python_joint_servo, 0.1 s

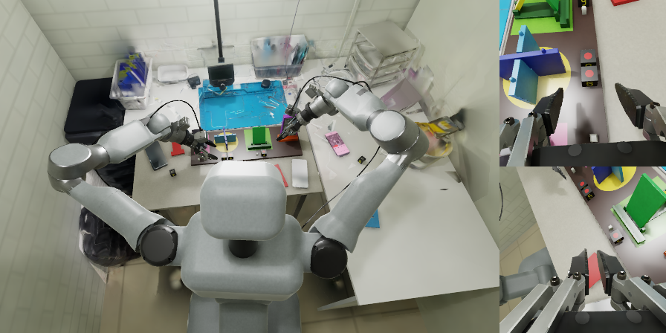R joints -114 -59 55 75 98 -22 -70, 505 -119 181, -17 60 -78, 87 -29 -41, 15. L joints 136 33 -83 -91 -63 8 47, 499 155 61, 11 -64 -76, -98 -18 1, 60. Camera -187 -14 1140, 50 1 -87, 4 -100 1
right.servo_j([-1.990, -1.037, 0.965, 1.301, 1.704, -0.378, -1.219])
right.gripper.move(0.015)
left.servo_j([2.366, 0.569, -1.440, -1.583, -1.099, 0.147, 0.820])
left.gripper.move(0.060)

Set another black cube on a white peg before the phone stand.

right.gripper.move(0.016)
left.servo_j([2.287, 0.676, -1.449, -1.633, -1.101, 0.337, 0.788])
